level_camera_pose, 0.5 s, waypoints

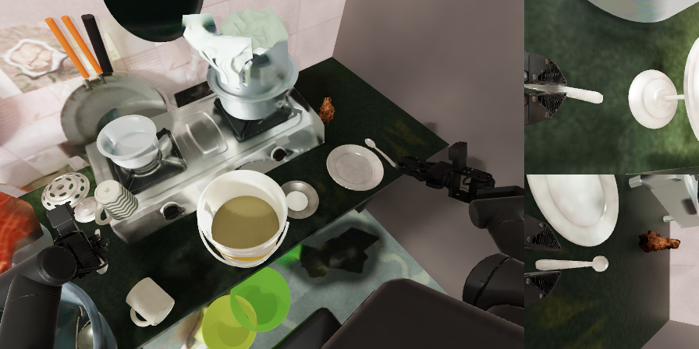R 498 775 547, -48 50 72, 83 0 56, 26. L -496 797 249, -36 86 35, 79 9 60, 10. Camera 819, 0 84 54, 100 0 0
R624694387452550572583500556026 L376699312464586535579509560010

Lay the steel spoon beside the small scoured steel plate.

R594677377441549565567485572027 L371668314465583544588513545000
